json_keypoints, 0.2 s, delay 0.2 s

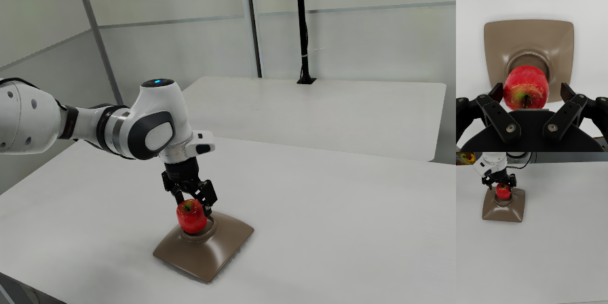R 532 0 123, -1 0 -100, 0 -100 0, 89. Camera 49 -609 744, 62 58 -52, 59 -79 -18
{"arm": {"points": [532.3, 0.3, 242.7, 531.5, 54.5, 122.5, 531.7, -54.7, 122.9]}}

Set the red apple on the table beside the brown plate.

{"arm": {"points": [518.8, 0.8, 293.7, 518.3, 55.7, 173.8, 518.7, -53.5, 173.6]}}
